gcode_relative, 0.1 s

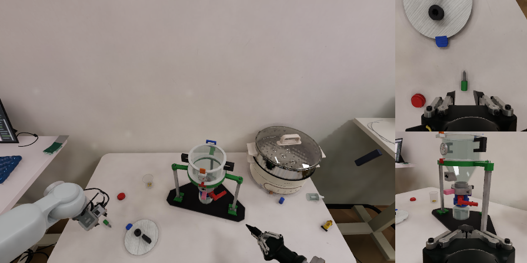R 394 -178 137, 74 62 -26, 65 -76 0, 0. L 448 405 54, 25 8 -96, -81 57 -16, 35. Camera 100 -9 833, 76 2 -65, 2 -100 -1

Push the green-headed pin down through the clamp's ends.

T2 G91 G1 X1.4 Y0.9 Z-5.6 A0.0 B0.0 C0.0 S36.3
